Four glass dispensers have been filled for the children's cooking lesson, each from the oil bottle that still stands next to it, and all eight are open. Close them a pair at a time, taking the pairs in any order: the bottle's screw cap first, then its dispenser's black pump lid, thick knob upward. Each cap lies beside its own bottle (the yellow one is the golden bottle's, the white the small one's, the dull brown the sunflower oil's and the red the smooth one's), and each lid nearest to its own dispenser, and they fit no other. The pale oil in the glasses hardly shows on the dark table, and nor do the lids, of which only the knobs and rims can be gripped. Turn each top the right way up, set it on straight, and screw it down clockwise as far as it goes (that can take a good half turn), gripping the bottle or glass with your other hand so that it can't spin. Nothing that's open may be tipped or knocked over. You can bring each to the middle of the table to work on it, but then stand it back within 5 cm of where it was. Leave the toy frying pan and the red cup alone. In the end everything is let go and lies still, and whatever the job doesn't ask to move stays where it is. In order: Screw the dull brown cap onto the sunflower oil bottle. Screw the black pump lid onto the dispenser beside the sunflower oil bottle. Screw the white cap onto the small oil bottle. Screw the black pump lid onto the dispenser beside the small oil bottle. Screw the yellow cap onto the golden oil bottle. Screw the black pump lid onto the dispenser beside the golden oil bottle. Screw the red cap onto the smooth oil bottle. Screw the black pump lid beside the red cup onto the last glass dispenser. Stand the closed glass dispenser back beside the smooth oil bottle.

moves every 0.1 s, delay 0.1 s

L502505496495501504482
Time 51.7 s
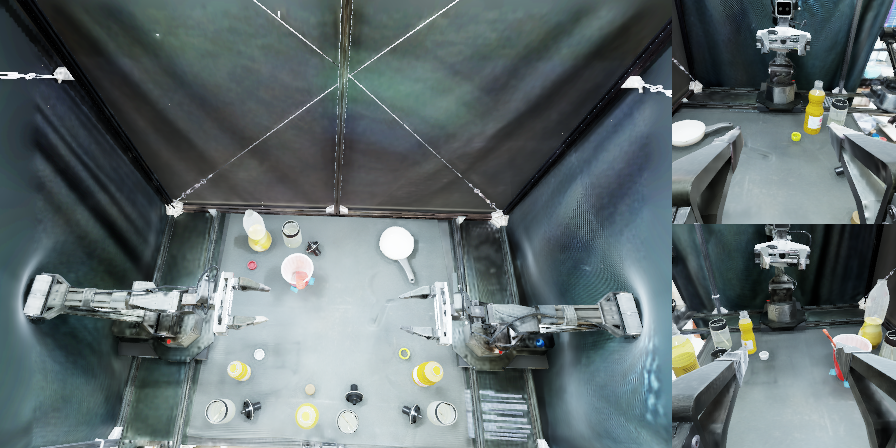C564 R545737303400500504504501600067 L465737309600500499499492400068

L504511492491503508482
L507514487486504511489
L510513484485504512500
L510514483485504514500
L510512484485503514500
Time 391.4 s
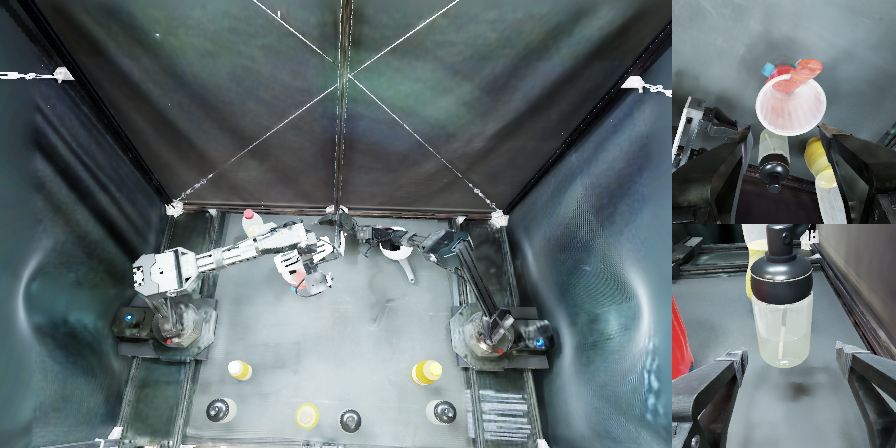C564 R484797383402516507507500600067 L485760342498600500409498458053

hold
hold
hold
hold
hold
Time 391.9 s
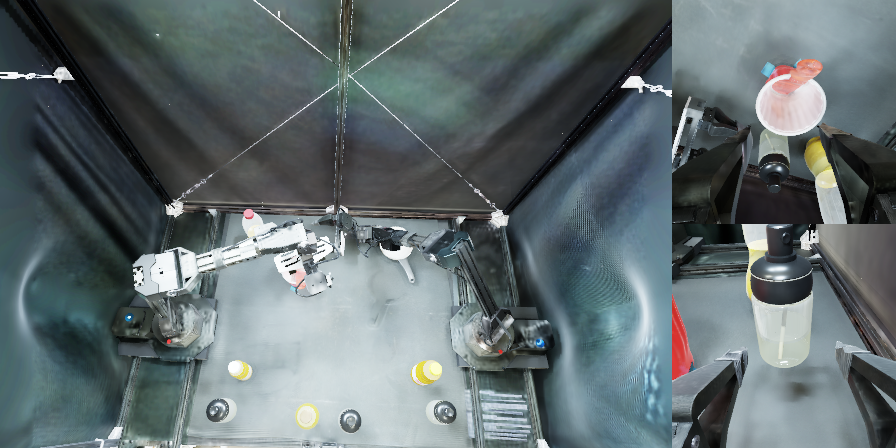C564 R484797383402516507507500600067 L485760342498600500409498458053

done
